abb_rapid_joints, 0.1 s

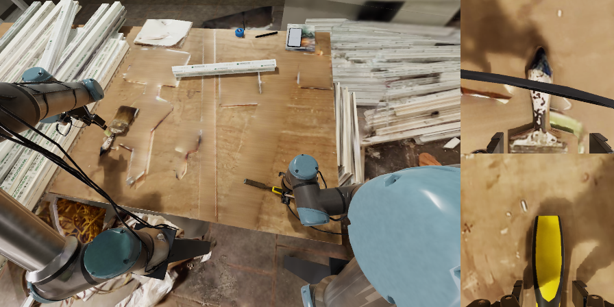R joints 105 -69 145 -166 -90 -64, 302 -131 19, 0 0 -100, -98 18 0, 54. L joints 120 -58 98 -130 -90 39, 470 780 114, 0 0 -100, 14 99 0, 87. Camera 73 8 859, 41 14 -90, 16 -98 -8
T_ROB_R: MoveAbsJ [105.4,-68.6,144.8,-166.2,-90.1,-64.4], vmax, fine, tool0;
T_ROB_R: g_MoveTo 54.4;
T_ROB_L: MoveAbsJ [120.4,-58.3,98.1,-129.6,-90.0,38.7], vmax, fine, tool0;
T_ROB_L: g_MoveTo 86.8;

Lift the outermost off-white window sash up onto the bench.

T_ROB_R: MoveAbsJ [105.4,-69.7,144.7,-165.0,-90.1,-64.4], vmax, fine, tool0;
T_ROB_R: g_MoveTo 56.9;
T_ROB_L: g_MoveTo 87.2;
